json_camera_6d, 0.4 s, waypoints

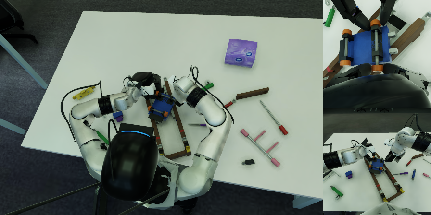R 64 -26 933, -54 40 74, 48 -58 66, 18, tips -28 74 127, -28 100 122, -56 44 53. L -18 -57 960, 59 52 62, 44 -85 29, 19, tips 22 70 121, 27 100 123, 53 40 49. Camera 902, -14 -45 -88
{"right": {"position": [0.064, -0.026, 0.933], "rotation": [-0.690, -0.713, -0.125, 0.477, -0.578, 0.662], "gripper": 0.018, "thumb": [-0.028, 0.074, 0.127], "index": [-0.028, 0.100, 0.122], "middle": [-0.056, 0.044, 0.053]}, "left": {"position": [-0.018, -0.057, 0.960], "rotation": [-0.679, -0.104, 0.727, 0.440, -0.850, 0.289], "gripper": 0.019, "thumb": [0.022, 0.070, 0.121], "index": [0.027, 0.100, 0.123], "middle": [0.053, 0.040, 0.049]}}

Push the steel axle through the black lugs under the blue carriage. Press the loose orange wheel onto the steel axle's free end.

{"right": {"position": [0.059, -0.029, 0.935], "rotation": [-0.690, -0.712, -0.129, 0.476, -0.582, 0.659], "gripper": 0.000, "thumb": [-0.028, 0.075, 0.127], "index": [-0.028, 0.100, 0.122], "middle": [-0.056, 0.044, 0.053]}, "left": {"position": [-0.018, -0.057, 0.960], "rotation": [-0.679, -0.104, 0.727, 0.440, -0.850, 0.289], "gripper": 0.000, "thumb": [0.022, 0.070, 0.121], "index": [0.028, 0.101, 0.123], "middle": [0.053, 0.040, 0.049]}}
